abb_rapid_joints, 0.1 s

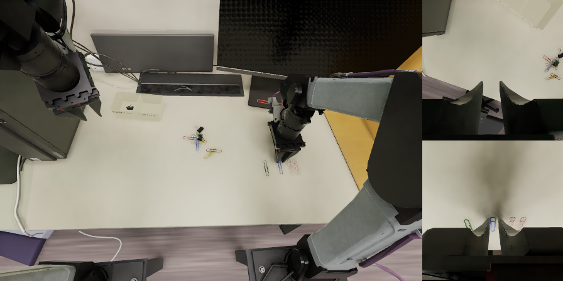R joints -4 108 65 -48 3 -4, 280 -260 13, -2 -4 -100, -1 -100 4, 14. L joints -6 90 90 -70 -11 -26, 320 215 213, 36 15 -92, 38 -93 -1, 27. Camera 57 -5 544, 48 -8 -87, -7 -100 5
T_ROB_R: MoveAbsJ [-4.0,108.1,64.8,-47.9,2.5,-3.6], vmax, fine, tool0;
T_ROB_R: g_MoveTo 14.3;
T_ROB_L: MoveAbsJ [-5.5,90.2,90.4,-69.9,-10.8,-25.8], vmax, fine, tool0;
T_ROB_L: g_MoveTo 26.7;

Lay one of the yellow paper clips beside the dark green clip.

T_ROB_R: MoveAbsJ [-4.9,106.8,68.0,-52.0,-0.8,-4.6], vmax, fine, tool0;
T_ROB_R: g_MoveTo 16.1;
T_ROB_L: g_MoveTo 25.8;
